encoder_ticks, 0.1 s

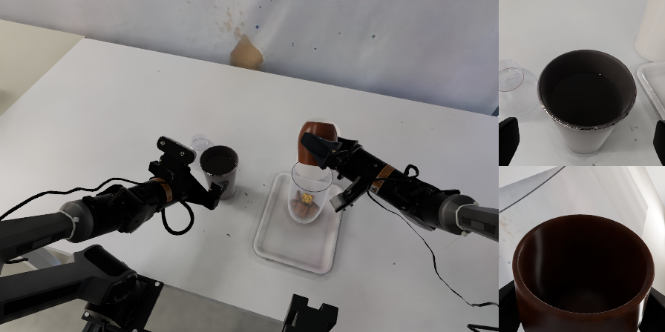R joints 26 100 -43 -47 -61 -116, 336 2 229, 45 89 -3, -71 38 59, 75. L joints -16 57 -10 8 -11 -8, 254 218 134, 80 -24 -55, -29 -96 0, 99. Camera -125 1 727, 58 18 -80, 29 -96 0
2346,3186,1554,1513,1354,731,75,1865,2697,1939,2136,1925,1952,99

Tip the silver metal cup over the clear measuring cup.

2342,3179,1561,1520,1358,752,63,1865,2723,1933,2129,1904,1959,100
